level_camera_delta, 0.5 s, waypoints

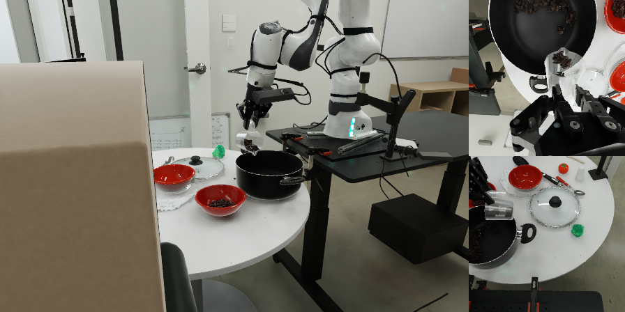R 57 317 1131, -14 94 30, -89 1 -45, 26. Camera 552, 0 36 93, 100 0 0

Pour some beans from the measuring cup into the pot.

R509498494495497500474
